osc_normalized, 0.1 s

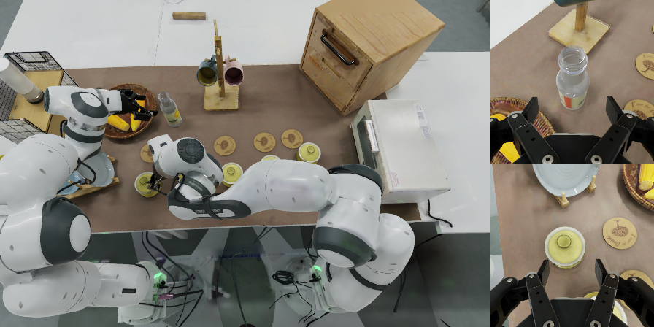R 350 284 143, 14 55 -82, 97 -26 0, 66. L 624 311 170, 41 -58 -71, -81 -58 0, 87. Camera 12 -26 1025, 38 -2 -92, -4 -100 0

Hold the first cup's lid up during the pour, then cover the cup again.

[-0.012, 0.033, -0.062, 0.007, 0.000, 0.010, -0.51, 0.003, -0.001, -0.005, 0.000, 0.000, 0.000, -0.99]
